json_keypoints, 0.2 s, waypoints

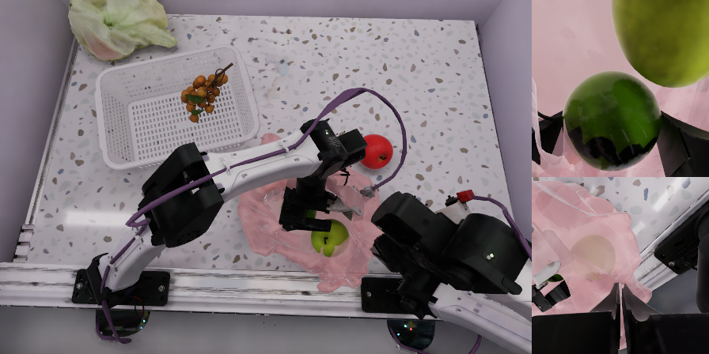R 79 -209 138, 29 1 -96, -78 -57 -24, 1. L 173 -56 29, -28 -4 -96, -94 19 27, 85. Camera -26 -13 798, 34 2 -94, 3 -100 -1
{"right": {"points": [44.0, -209.7, 253.1, 87.1, -202.9, 140.8, 70.6, -215.0, 135.7]}, "left": {"points": [207.0, -51.7, 144.4, 123.4, -46.0, 43.7, 222.9, -66.3, 15.1]}}

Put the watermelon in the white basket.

{"right": {"points": [43.9, -209.8, 253.0, 86.7, -203.3, 140.6, 70.7, -214.9, 135.7]}, "left": {"points": [203.6, -54.7, 148.2, 122.3, -56.7, 45.1, 224.0, -77.2, 20.5]}}
